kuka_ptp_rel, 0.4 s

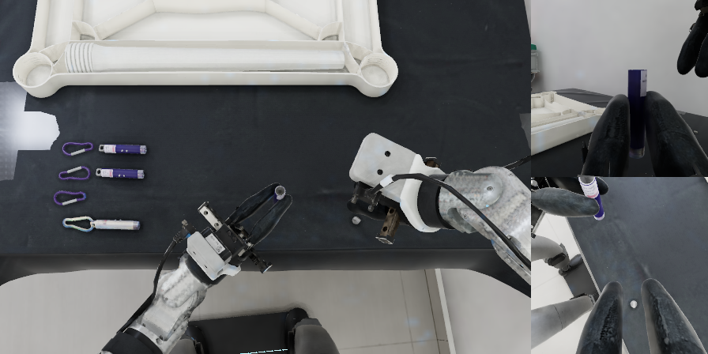R joints -70 -95 45 -24 71 50 34, 265 -146 161, 28 50 -82, 87 -50 -1, 13. L joints -30 17 -41 21 -28 -43 -17, 277 -49 134, 55 -76 35, -81 -59 1, 12. Camera 149 -8 719, 26 -5 -96, -11 -99 3

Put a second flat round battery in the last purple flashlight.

R: PTP_REL {A1 4.47, A2 -3.46, A3 1.65, A4 2.57, A5 -0.77, A6 -6.76, A7 1.08}
R: GRIP(19.0)
L: GRIP(0.0)
